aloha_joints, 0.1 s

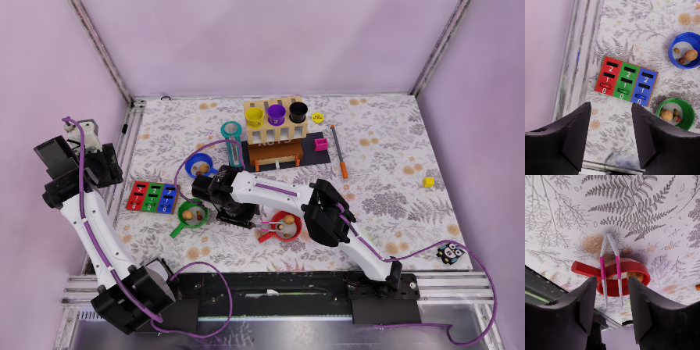R joints 68 134 120 -79 9 -5, 186 62 82, 13 -10 -99, 94 -29 16, 37. L joints 36 60 67 -51 19 18, 247 435 261, 75 14 -65, 19 -98 0, 46. Camera -180 15 967, 50 2 -86, 0 -100 -2
[0.632, 1.048, 1.161, -0.882, 0.330, 0.312, 0.53, 1.179, 2.342, 2.094, -1.374, 0.164, -0.086, 0.43]

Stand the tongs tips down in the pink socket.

[0.632, 1.048, 1.161, -0.882, 0.330, 0.312, 0.53, 1.189, 2.420, 2.147, -1.452, 0.190, -0.108, 0.43]
